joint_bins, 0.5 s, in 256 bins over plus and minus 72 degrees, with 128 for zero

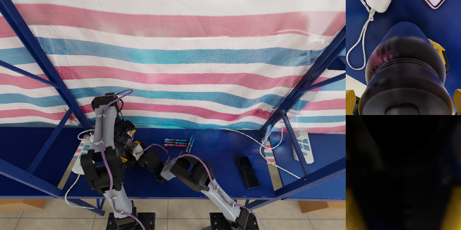R joints 58 141 73 65 -1 0, 321 288 64, 51 86 -8, 86 -51 0, 90. L joints 12 106 104 -90 0 -29, 324 297 194, -2 -1 -100, 66 -75 -1, 93. Camera -71 71 876, 62 -2 -78, 0 -100 3

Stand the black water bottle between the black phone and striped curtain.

128 128 128 129 128 128 193 128 121 131 128 128 128 255
